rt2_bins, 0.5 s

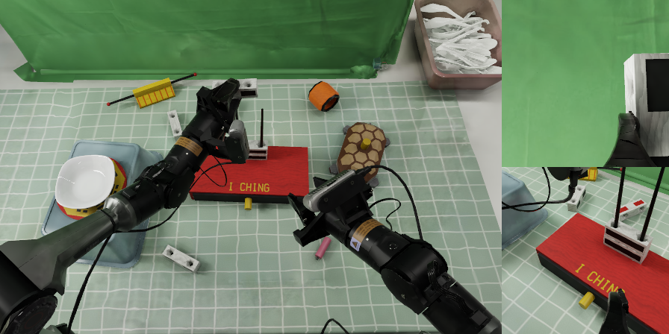R 255 -110 260, 69 51 -51, 60 -80 0, 50. L 442 18 295, 86 -50 1, -5 -10 -99, 26. Camera 6 -30 848, 45 2 -89, 2 -100 -2

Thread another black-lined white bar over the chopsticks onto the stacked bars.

0 128 128 128 128 128 128 123 124 118 116 138 124 124 255
